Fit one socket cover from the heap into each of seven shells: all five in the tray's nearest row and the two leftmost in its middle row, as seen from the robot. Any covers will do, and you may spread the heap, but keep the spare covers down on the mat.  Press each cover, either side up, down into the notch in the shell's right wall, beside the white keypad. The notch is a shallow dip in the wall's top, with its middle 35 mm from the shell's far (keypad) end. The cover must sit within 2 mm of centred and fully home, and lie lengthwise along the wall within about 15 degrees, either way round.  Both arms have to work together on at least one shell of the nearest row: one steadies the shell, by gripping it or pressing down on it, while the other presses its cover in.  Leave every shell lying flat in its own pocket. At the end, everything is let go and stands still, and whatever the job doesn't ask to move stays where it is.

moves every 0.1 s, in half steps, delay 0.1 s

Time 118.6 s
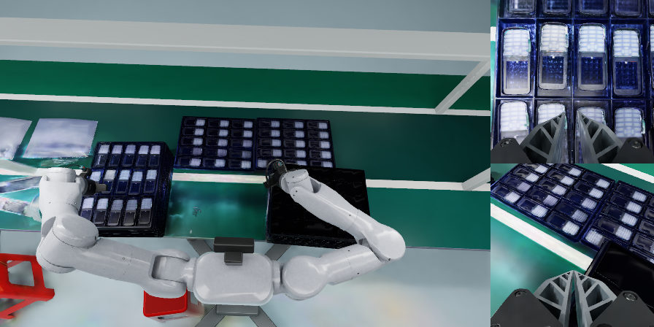C563 R529767375473580554589500546000e610722293 L353773354500596528600500501012e393674283

L523486466494508499500
L509492485
L502494496
hold
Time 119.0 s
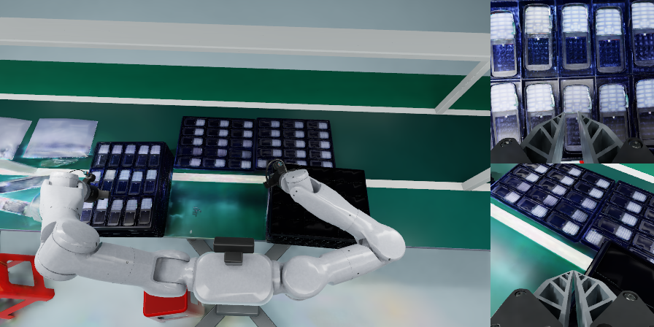C563 R529767375473580554589500546000e610722293 L357771348501597524600500497012e397669279

hold
hold
hold
hold
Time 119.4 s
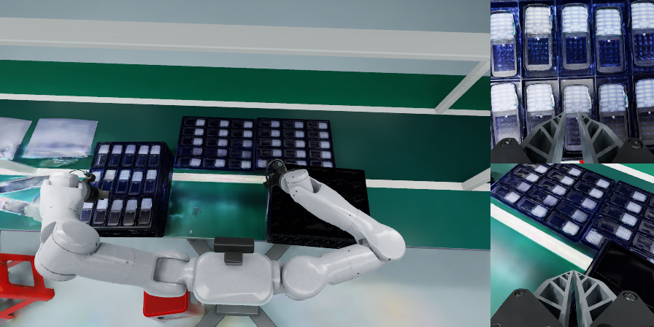C563 R529767375473580554589500546000e610722293 L357770348501597524600500497012e397669279

hold
hold
hold
hold
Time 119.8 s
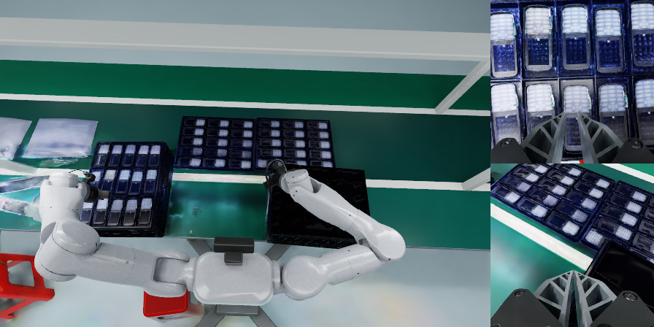C563 R529767375473580554589500546000e610722293 L357770348501597524600500497012e397669279

hold
hold
hold
hold
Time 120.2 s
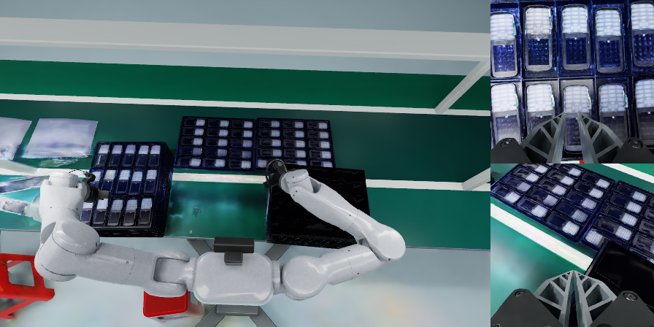C563 R529767375473580554589500546000e610722293 L357770348501597524600500497012e397669279

done
